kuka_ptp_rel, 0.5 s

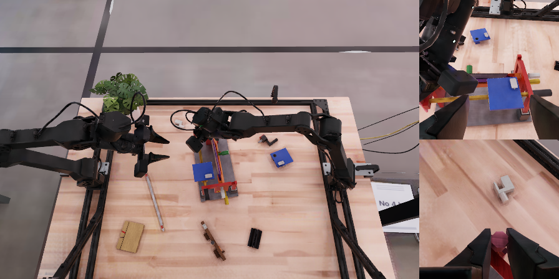R joints -12 121 93 -21 15 18, 168 69 134, 41 56 -72, 80 -60 -1, 10. L joints 7 54 52 -32 1 0, 22 152 280, 6 -84 -53, -100 -7 1, 45. Camera -303 8 1029, 43 1 -90, 1 -100 -1

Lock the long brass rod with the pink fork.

R: PTP_REL {A1 0.06, A2 0.21, A3 0.77, A4 -1.06, A5 0.19, A6 0.37}
R: GRIP(21.8)
L: PTP_REL {A1 1.03, A2 1.85, A3 -0.73, A4 -1.19, A5 1.03, A6 5.89}
L: GRIP(28.3)
